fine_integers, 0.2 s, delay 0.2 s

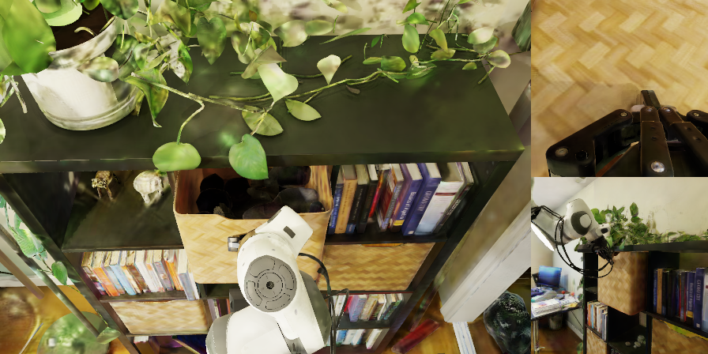R 496 84 267, 64 0 -77, 2 100 2, 0. Camera 41 106 1076, 60 -4 -80, -7 -100 0
49572,8391,26689,384,24520,125,0

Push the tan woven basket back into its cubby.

56726,8071,26867,457,24421,-112,0
